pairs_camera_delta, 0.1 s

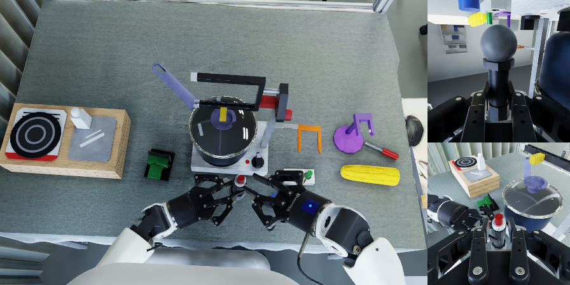R 86 90 768, -69 -31 65, 60 -75 29, 32. L 57 106 861, 91 -40 8, -40 -86 32, 26. Camera 988, 0 -36 -93

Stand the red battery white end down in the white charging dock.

R: position x=-3 y=-2 z=+3 rotation rx=+0.0 ry=+0.0 rz=+0.2 grip=-1 | L: rotation rx=+0.0 ry=+0.1 rz=+0.1 grip=-26
